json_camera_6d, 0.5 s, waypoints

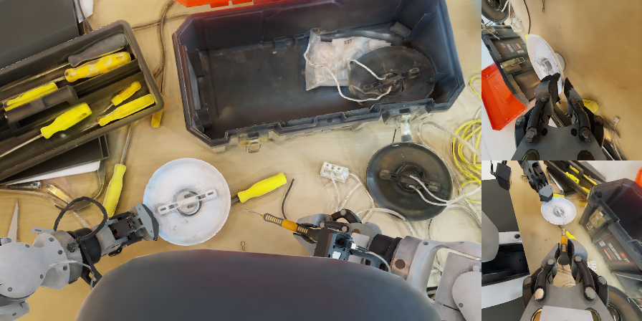R 88 101 876, -83 -23 50, 27 -96 1, 13. L -150 101 968, 66 -23 72, -58 46 67, 6. Camera 1027, 0 -17 -99
{"right": {"position": [0.088, 0.101, 0.876], "rotation": [-0.481, -0.148, -0.864, 0.274, -0.962, 0.012], "gripper": 0.013}, "left": {"position": [-0.150, 0.101, 0.968], "rotation": [0.484, 0.859, -0.170, -0.580, 0.460, 0.672], "gripper": 0.006}}

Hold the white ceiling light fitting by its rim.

{"right": {"position": [0.074, 0.096, 0.886], "rotation": [-0.477, -0.180, -0.861, 0.280, -0.959, 0.045], "gripper": 0.000}, "left": {"position": [-0.164, 0.071, 0.971], "rotation": [0.148, 0.973, -0.178, -0.659, 0.232, 0.716], "gripper": 0.000}}
